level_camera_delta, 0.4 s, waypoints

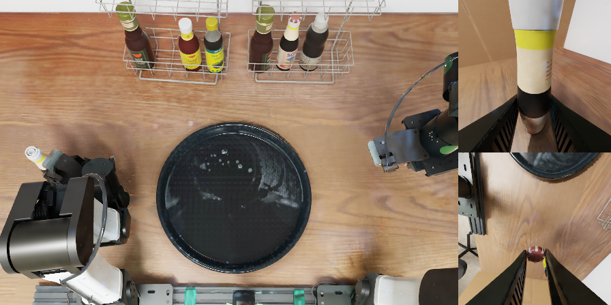R 327 660 225, -1 100 1, -26 -1 96, 28. L -387 806 248, -86 24 46, 47 1 88, 43. Camera 896, 0 94 34, 100 0 0

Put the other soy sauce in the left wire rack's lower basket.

R500500500500500499497 L501436498502501500457
